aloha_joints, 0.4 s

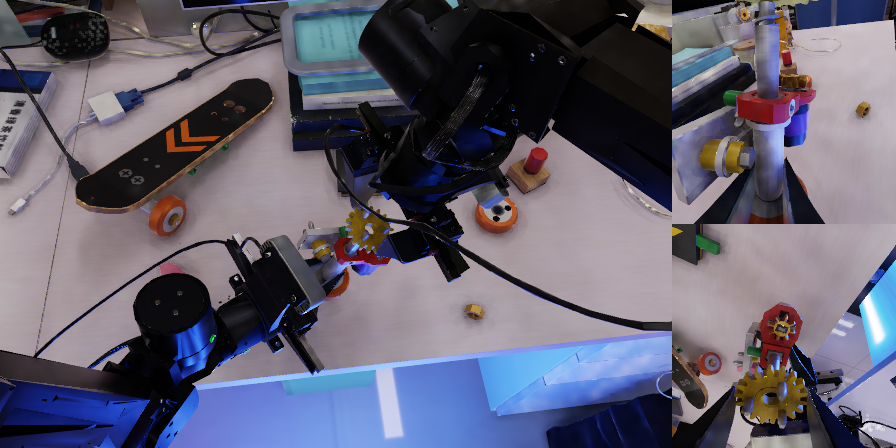R joints 33 107 104 -73 -14 105, 312 -42 177, 5 32 -95, -93 -33 -16, 48. L joints -34 109 30 68 24 18, 316 -2 76, 50 -84 -19, -86 -47 -19, 18. Camera 77 17 605, 49 -5 -87, -11 -99 0
[-0.600, 1.904, 0.525, 1.193, 0.418, 0.318, 0.20, 0.574, 1.862, 1.823, -1.277, -0.243, 1.827, 0.54]

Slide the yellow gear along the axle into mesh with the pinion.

[-0.600, 1.904, 0.525, 1.193, 0.418, 0.318, 0.00, 0.576, 1.868, 1.809, -1.257, -0.248, 1.823, 0.04]
